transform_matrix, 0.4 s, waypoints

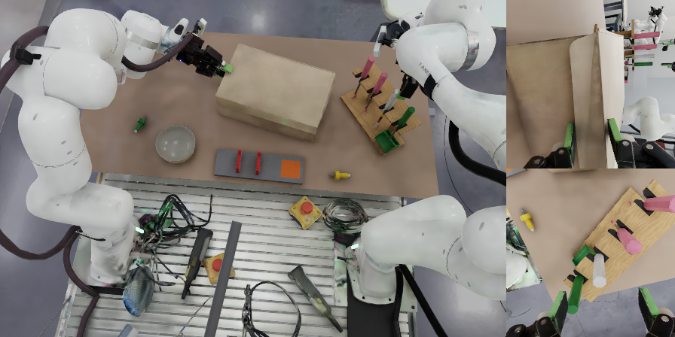R 392 -399 264, 1 0 -100, 98 -21 1, 82. L 505 103 104, -23 -91 -35, -9 -34 94, 39. Camera -248 -25 1162, 37 1 -93, 8 -100 1
right matrix: 0.211 0.977 0.006 0.392 0.977 -0.211 -0.002 -0.399 -0.001 0.006 -1.000 0.264; gripper: 0.082
left matrix: 0.970 -0.091 -0.226 0.505 -0.244 -0.341 -0.908 0.103 0.005 0.936 -0.353 0.104; gripper: 0.039

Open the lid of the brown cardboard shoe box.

right matrix: 0.211 0.977 0.006 0.392 0.977 -0.211 -0.002 -0.399 0.000 0.006 -1.000 0.264
left matrix: 0.988 -0.057 -0.147 0.480 -0.157 -0.343 -0.926 0.103 0.002 0.938 -0.347 0.103; gripper: 0.000
